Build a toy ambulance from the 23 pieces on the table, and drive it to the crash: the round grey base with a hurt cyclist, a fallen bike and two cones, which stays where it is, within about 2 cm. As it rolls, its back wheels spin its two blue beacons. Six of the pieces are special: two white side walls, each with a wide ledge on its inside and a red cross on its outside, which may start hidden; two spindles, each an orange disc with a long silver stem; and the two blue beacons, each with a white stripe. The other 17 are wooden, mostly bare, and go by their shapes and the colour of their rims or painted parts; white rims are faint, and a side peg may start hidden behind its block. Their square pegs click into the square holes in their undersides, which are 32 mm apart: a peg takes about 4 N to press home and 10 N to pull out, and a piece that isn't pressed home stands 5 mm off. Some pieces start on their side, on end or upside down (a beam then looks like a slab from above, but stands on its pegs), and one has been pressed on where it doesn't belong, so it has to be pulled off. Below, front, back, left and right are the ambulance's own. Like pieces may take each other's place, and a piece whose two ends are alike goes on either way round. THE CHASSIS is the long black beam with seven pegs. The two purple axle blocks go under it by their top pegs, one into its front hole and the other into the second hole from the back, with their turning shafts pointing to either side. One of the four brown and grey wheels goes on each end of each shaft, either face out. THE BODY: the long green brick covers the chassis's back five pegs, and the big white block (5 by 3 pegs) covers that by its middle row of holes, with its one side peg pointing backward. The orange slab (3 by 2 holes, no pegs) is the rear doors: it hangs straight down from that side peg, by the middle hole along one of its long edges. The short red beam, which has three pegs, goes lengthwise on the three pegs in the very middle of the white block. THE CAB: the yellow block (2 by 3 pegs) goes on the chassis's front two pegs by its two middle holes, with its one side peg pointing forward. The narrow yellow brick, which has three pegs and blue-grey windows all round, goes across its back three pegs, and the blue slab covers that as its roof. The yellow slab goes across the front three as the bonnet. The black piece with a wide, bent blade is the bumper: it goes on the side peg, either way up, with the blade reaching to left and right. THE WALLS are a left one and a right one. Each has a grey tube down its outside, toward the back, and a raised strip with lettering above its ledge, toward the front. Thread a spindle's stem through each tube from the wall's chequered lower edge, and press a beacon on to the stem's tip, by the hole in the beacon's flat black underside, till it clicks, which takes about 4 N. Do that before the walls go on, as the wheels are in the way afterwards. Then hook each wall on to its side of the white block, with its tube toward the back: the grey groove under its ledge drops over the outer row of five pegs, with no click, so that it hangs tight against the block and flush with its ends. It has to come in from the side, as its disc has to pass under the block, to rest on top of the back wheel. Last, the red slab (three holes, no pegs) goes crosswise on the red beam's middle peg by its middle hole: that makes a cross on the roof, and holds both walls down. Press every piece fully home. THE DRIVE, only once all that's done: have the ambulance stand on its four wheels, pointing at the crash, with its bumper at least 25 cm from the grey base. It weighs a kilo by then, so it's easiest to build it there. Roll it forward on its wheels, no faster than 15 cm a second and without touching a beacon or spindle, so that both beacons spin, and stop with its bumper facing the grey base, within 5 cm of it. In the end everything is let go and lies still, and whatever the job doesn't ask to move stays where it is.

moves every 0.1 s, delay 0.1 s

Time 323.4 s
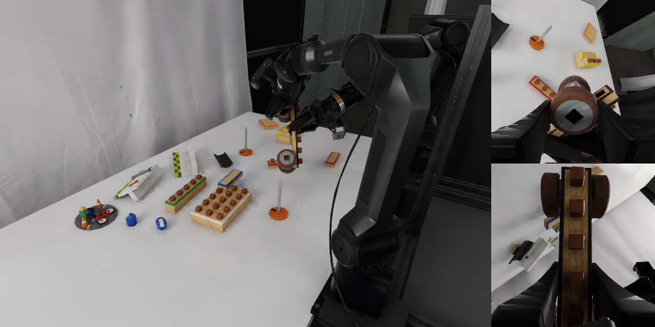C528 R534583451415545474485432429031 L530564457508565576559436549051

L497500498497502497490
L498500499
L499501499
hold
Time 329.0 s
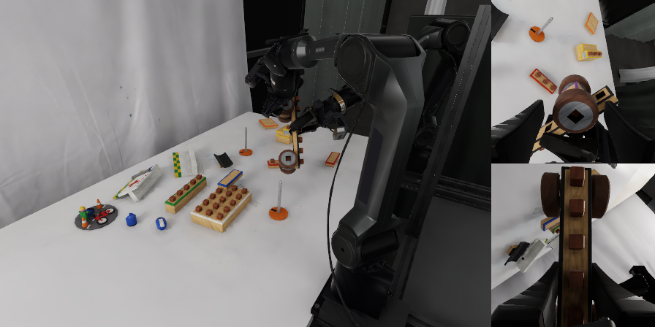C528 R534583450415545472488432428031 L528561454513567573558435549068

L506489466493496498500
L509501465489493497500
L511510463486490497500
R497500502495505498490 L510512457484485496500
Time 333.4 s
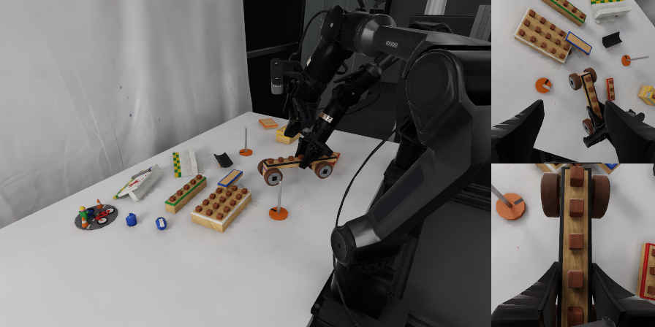C528 R542608444450586487472498596031 L526560409470587540504459591068

R502514501
R502512501
R502509501
R502506501
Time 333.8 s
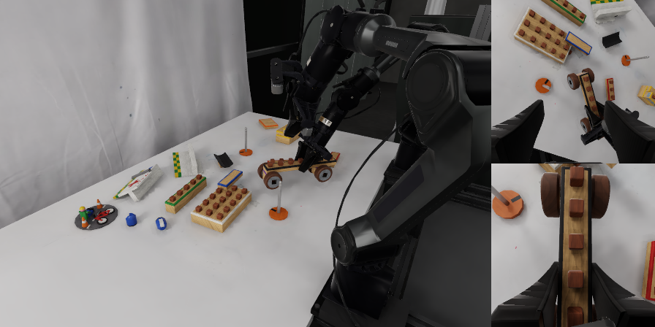C528 R542611444451586487472499596031 L526560409470587540504459591068

R502505501
R502505502
R502505502
R502505501
R501503501
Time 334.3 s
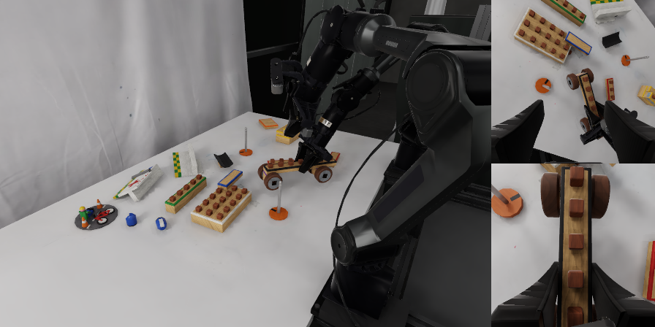C528 R543612444451586487472499596031 L526560409470587540504459591068

hold
hold
hold
R500505501
R500508502499501499490
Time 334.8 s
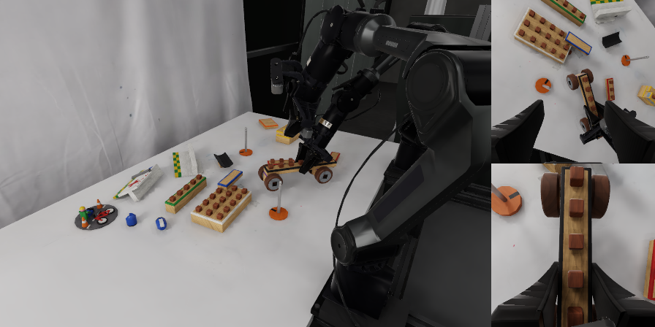C528 R543612444451586487472499596031 L526560409470587540504459591068

R501510502
R500510502
R500509503
R499508504
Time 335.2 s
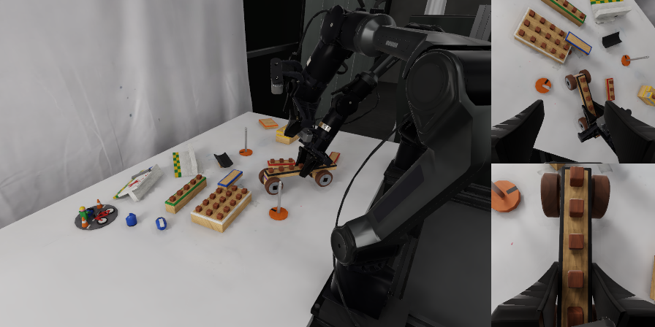C528 R543616444452587486472500596031 L526560409470587540504459591068

R499508504
R499505504
R500503503
R500501503
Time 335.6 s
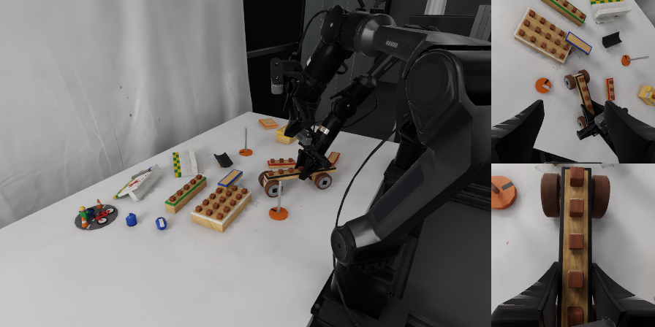C528 R543617445452586486472500596031 L526560409470587540504459591068

R500500503
R500500503
R500501503
R500501502
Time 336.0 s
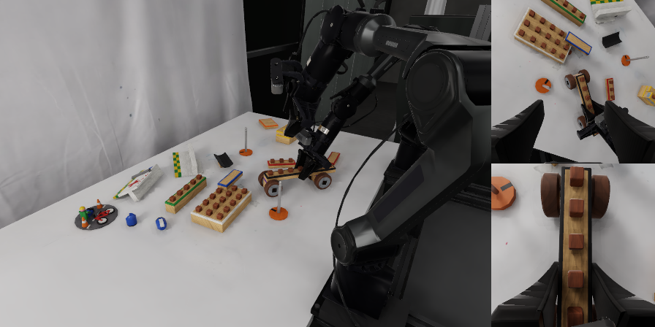C528 R543617445451586487473500596031 L526560409470587540504459591068

hold
hold
R500500501500501500519
R501500500500501500519
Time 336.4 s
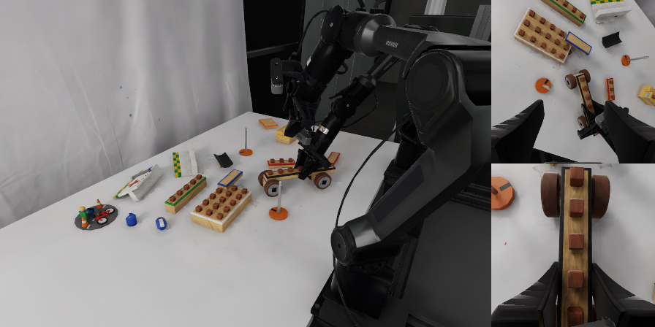C528 R543617445451586487473500596032 L526560409470587540504459591068

R501500500500501499516
R501501500
R502501499
hold
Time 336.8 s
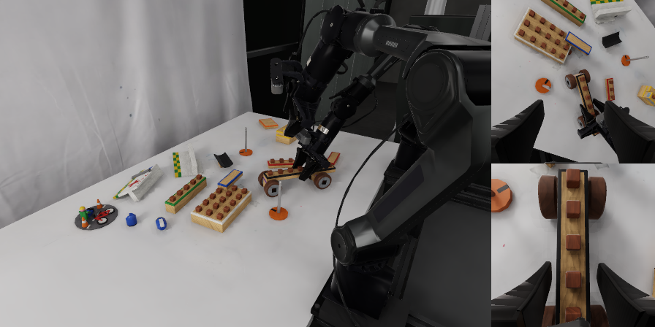C528 R543617446451586487474500597049 L526560409470587540504459591068

hold
R505489499 L492506509500495495480
R508478500500498500500 L484511518500490490480
R511465502 L478516523500487486490
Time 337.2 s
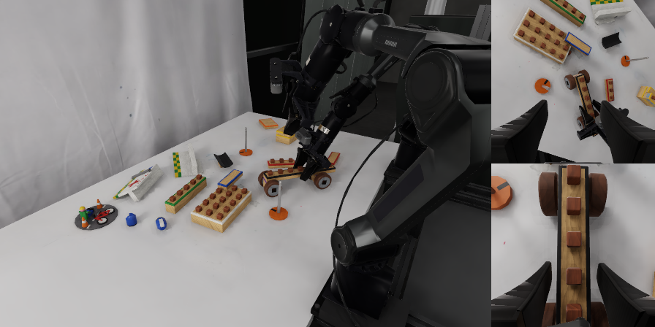C528 R544616445452587487474500597049 L524560411471588539499459591050

R511458504500497501500 L477518525501486485500
R510462505 L480515522502489488500
R513462505499495502500 L480514520502489489500
R517461505499493503500 L478514519503489489500
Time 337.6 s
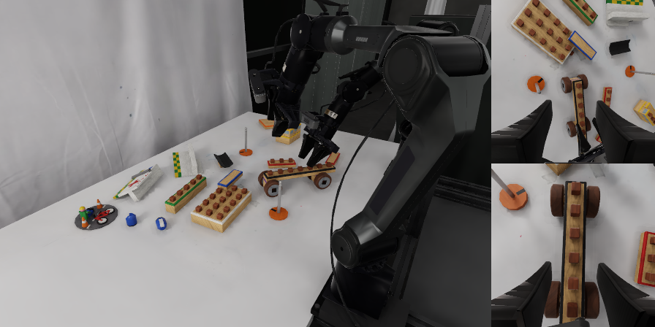C528 R548604447452587485471500596049 L518566417478591534481462590050

R519460505499490504500 L476515519503489489500
R522461501498489505500 L475516518503489489500
R523461498498487506500 L474516517504488489500
R524461496497487506500 L473516516504488489500
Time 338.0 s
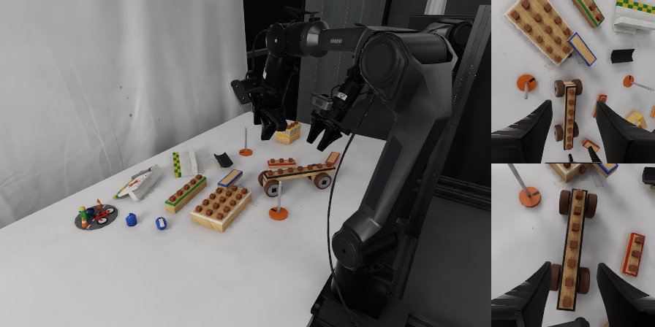C528 R554593448450585480462499592049 L511570421484593533467463587050

R526463495497486506500 L471517516504487489500
R527463494497486507500 L469518515505487489500
R525464493498486508500 L471517514505488490500
R526464491498485509500 L467518512505487490500
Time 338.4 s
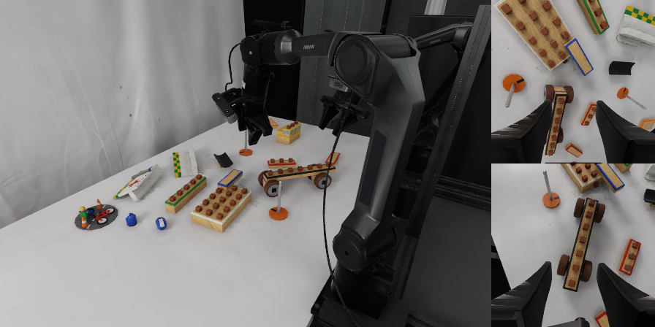C528 R562581448449581471449499586049 L503576425491594534452466581050

R527464489498484510500 L464520512505486489500
R522469489498487509500 L468517509505487490500
R522471487499487510500 L467518507505487490500
R522471487499487510500 L465519506506486490500
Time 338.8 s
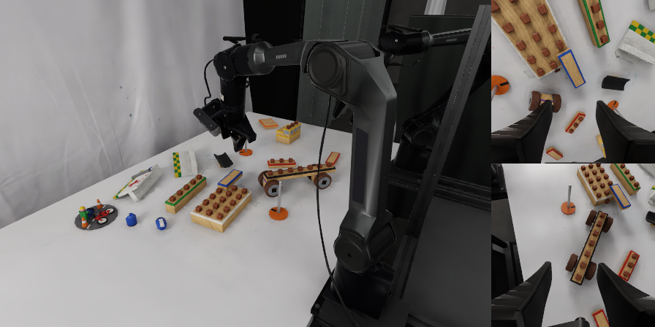C528 R571571445447575461436494577049 L492583428497593536437470572050

R520474488499488510500 L468518505506487491500
R512482491499491507500 L466520503506486491500
R505489494499495504500 L464520502506486491500
R501493496499498502500 L466518502506487492500
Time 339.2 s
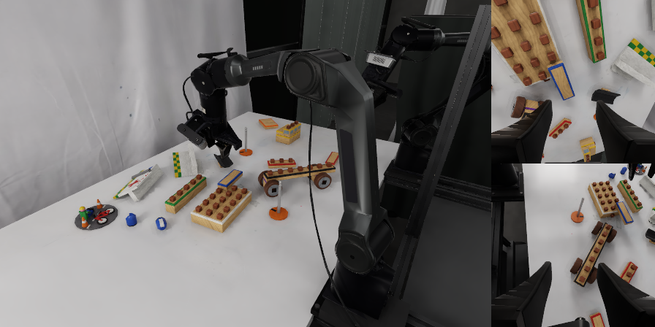C528 R576566443446572456430489570049 L483588429500592540427473563050

R500494497 L464519500506486492500
R500494497 L463521498507485492500
R500494497 L464519498506486492500
R500495497 L464521496506486492500
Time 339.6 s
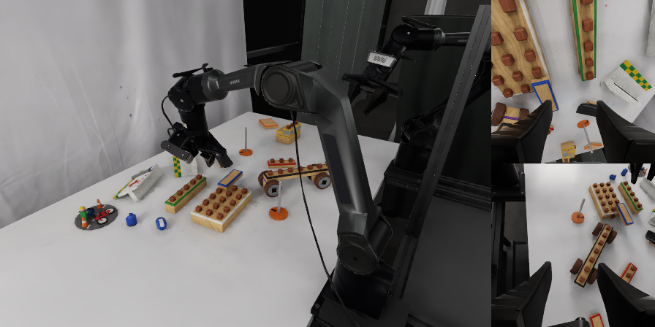C528 R576565443445571456429489570049 L471596428503589545416478549050

R500497498 L466520495506486492500
R500498498 L470519494506487493500
L475515495505489494500
L484515498503493495500
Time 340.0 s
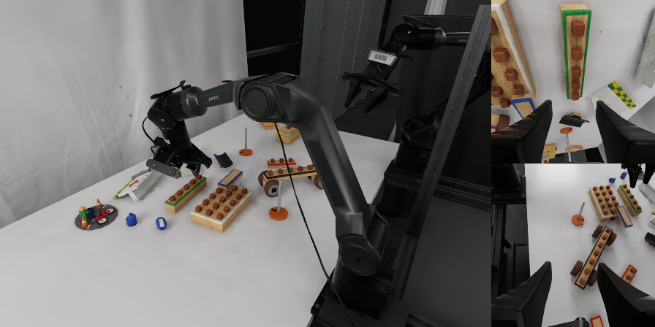C528 R576564442445570455429489570049 L462602426504587549409483538050

L490514501502496495500
L495515502501498495500
L497513501501499495500
L498511500501499495500
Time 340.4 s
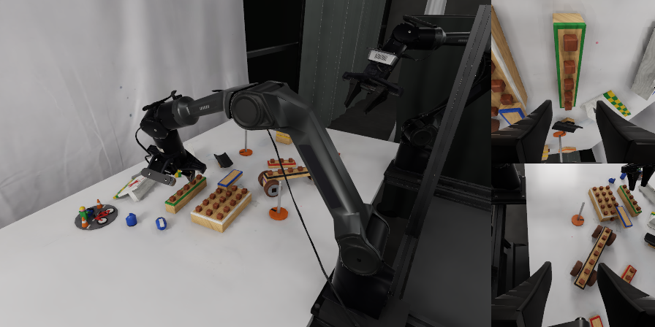C528 R576564442445570455429489570049 L459607427505587549408485536050

L499510500500499495500
L499510500500499495500
L499510500500499495500
L500509499500499496500
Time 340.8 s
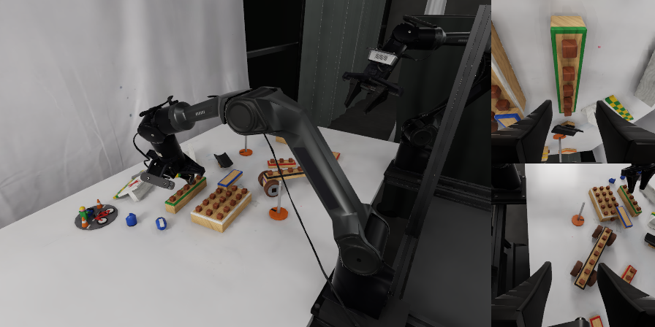C528 R576564442445570455429489570049 L459609428508587549408487537050

L500506498501499496500
L500503498501499497500
L500502498
hold
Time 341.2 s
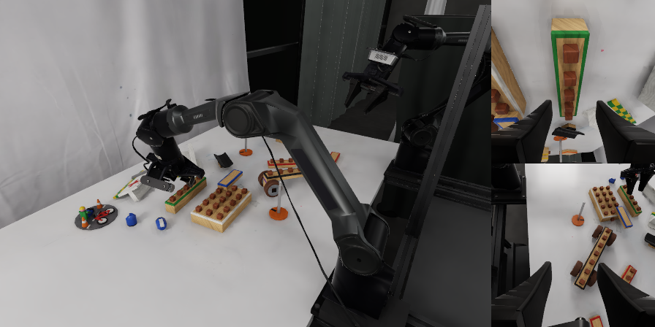C528 R576564442445570455429489569049 L459611428509587548408489537050

hold
hold
hold
hold
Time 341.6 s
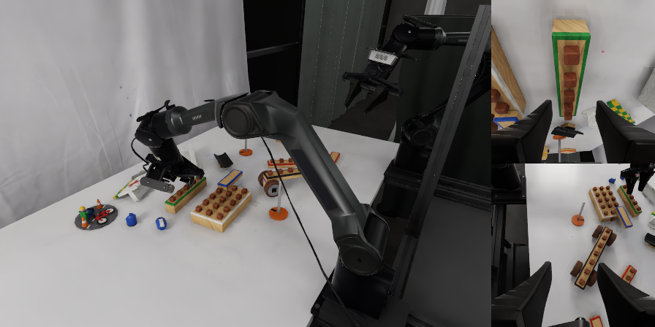C528 R576564442445570455429489569049 L459611427510587549407490536050

hold
hold
L502507503499502498500
L504513506498504496500
L505517506498504494500
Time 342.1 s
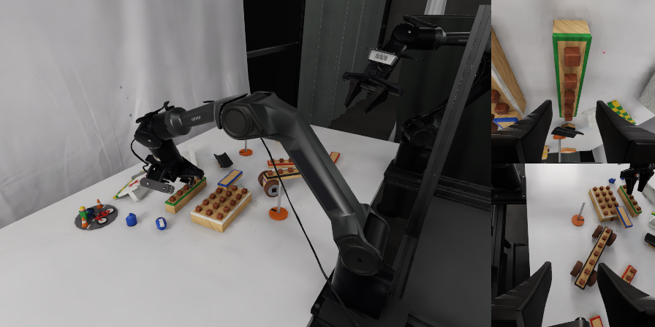C528 R576564442445570455429489569049 L459613428513586549407493537050

L506517506498504494500
L505514505498503495500
L504509504499502497500
L503506505
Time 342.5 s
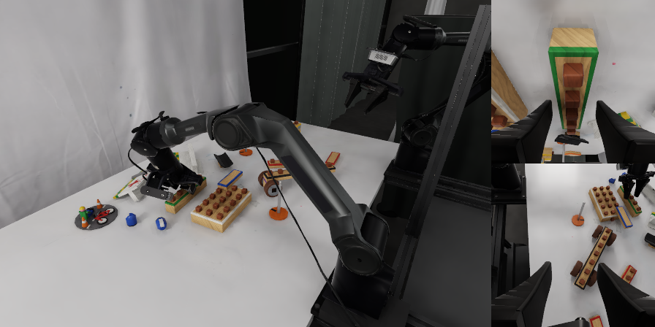C528 R576564442445570455429489569049 L460618428519586547408499540050

L502506505
L502506506
L502507507
L501508508
